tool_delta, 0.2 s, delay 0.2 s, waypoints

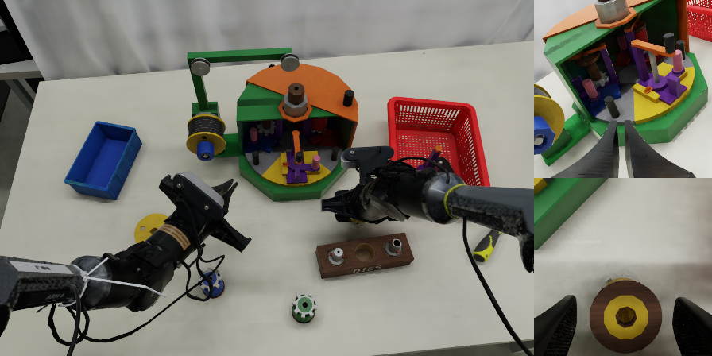R 163 672 330, 1 94 33, 100 -2 0, 63. L -74 577 322, 48 35 81, 79 24 -57, 0. Camera 716, -2 86 51, 100 2 0

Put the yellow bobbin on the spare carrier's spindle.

R503500501502501501499 L500500500500500499500
